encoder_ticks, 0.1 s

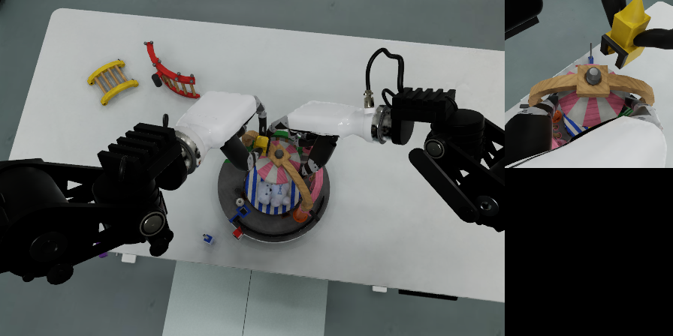R joints 76 -31 18 75 -75 40 15, 386 -28 162, -55 54 -64, 70 71 0, 72, tips -26 118 206, -29 201 209, -39 127 163, -60 130 156, -82 134 150. L joints -132 28 36 -112 10 21 25, 387 9 237, -8 -64 -77, 99 -13 0, 14, tips 28 118 189, 30 170 199, 37 127 148, 58 132 142, 80 136 135. Camera 184 -1 773, 29 4 -96, 9 -100 -1
2918,1692,2256,2904,1196,2506,2216,72,-26,118,206,-29,201,209,-39,127,163,-60,130,156,-82,134,150,548,2368,2461,779,2159,2288,2334,14,28,118,189,30,170,199,37,127,148,58,132,142,80,136,135

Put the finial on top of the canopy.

2919,1692,2256,2904,1197,2506,2216,28,-26,118,206,-29,201,209,-39,127,163,-60,130,156,-82,134,150,549,2361,2459,780,2156,2290,2334,0,28,118,189,30,170,199,37,127,148,58,132,142,80,136,135
